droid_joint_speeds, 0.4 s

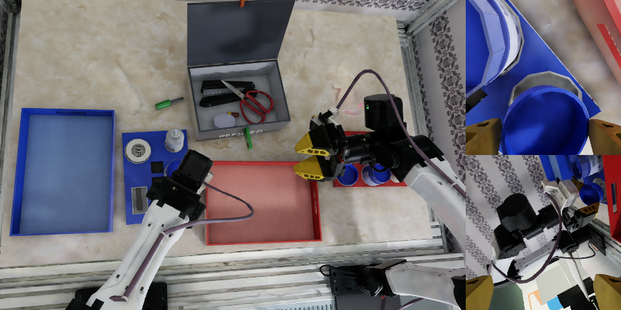R joints 14 92 64 -34 -76 53, 279 -65 221, -12 97 -23, -37 -26 -89, 72. L joints -28 84 49 -50 2 7, 213 176 48, 6 -6 -100, -61 -80 1, 60. Camera 153 202 860, 20 -19 -96, -5 -98 19

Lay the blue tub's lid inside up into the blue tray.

[0.00, 0.00, 0.00, 0.00, 0.00, 0.00, 0.22, -0.01, 0.00, 0.00, 0.00, 0.00, -0.01, 0.79]
